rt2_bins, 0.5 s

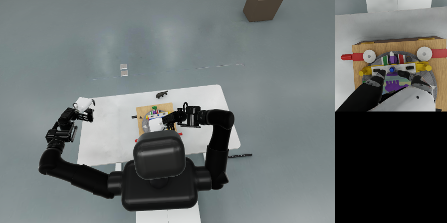R 311 1 142, 4 -11 -99, 2 99 -11, 22, tips -3 144 197, -3 169 212, -20 118 166, -41 123 160, -62 131 156. L 511 415 175, 27 -24 -93, 92 -20 32, 26, tips 13 119 201, 14 165 216, 27 115 170, 49 119 164, 70 124 158. Camera -108 -35 1151, 49 -3 -87, -8 -100 -1

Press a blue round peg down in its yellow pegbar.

0 131 129 118 128 128 128 178 128 128 128 128 128 128 128 128 128 128 128 128 128 128 128 128 128 128 128 128 128 175 128 128 128 128 128 128 128 128 128 128 128 128 128 128 128
